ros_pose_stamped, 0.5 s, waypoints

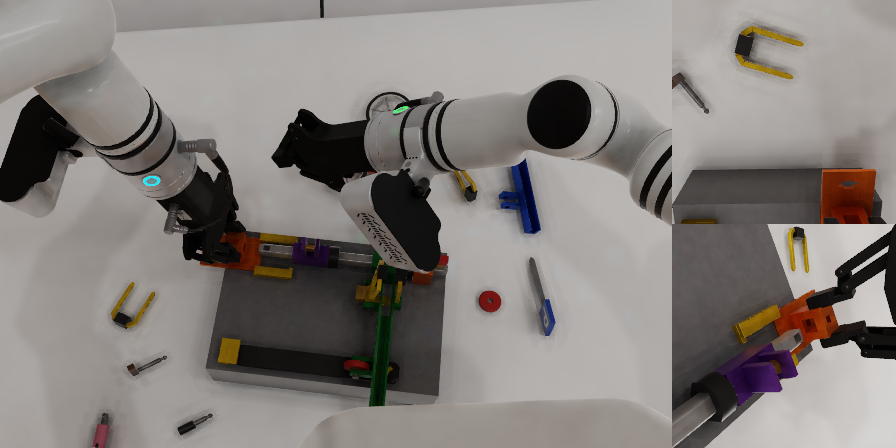R 476 49 97, 36 67 -65, 44 49 75, 0. L 394 109 80, -6 -26 -96, 98 -21 0, 22. Camera 87 33 753, 42 -4 -91, -10 -100 0
right_pose: {position: {x: 0.4762, y: 0.0490, z: 0.0970}, orientation: {x: 0.286, y: 0.862, z: 0.413, w: 0.070}}
right_gripper: {position: 0.0000}
left_pose: {position: {x: 0.3942, y: 0.1089, z: 0.0803}, orientation: {x: 0.772, y: 0.622, z: -0.105, w: 0.082}}
left_gripper: {position: 0.0220}

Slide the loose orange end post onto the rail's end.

right_pose: {position: {x: 0.4763, y: 0.0489, z: 0.0971}, orientation: {x: 0.287, y: 0.861, z: 0.414, w: 0.070}}
left_pose: {position: {x: 0.3916, y: 0.0981, z: 0.0804}, orientation: {x: 0.773, y: 0.620, z: -0.104, w: 0.081}}
left_gripper: {position: 0.0194}
